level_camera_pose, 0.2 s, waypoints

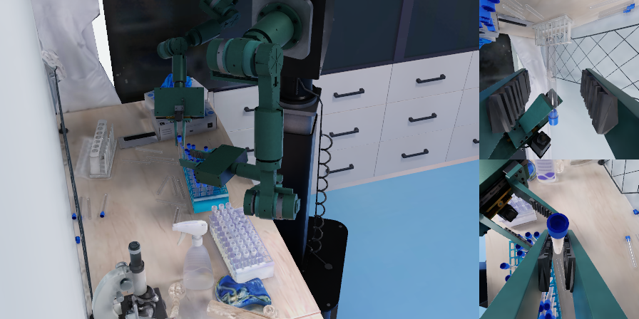R -181 1123 1562, 1 76 -65, -100 -1 -3, 11. L -154 1160 1529, -84 17 51, -52 -1 -85, 48. Base. Head 12 65. Camera 1352, 0 61 80, 100 0 0
R455781640501576435400499497011 L462790632416517551448499415048 B500500500 E500500

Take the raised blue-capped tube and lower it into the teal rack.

R457781648502577436400499496000 L467788630416517551448500415048
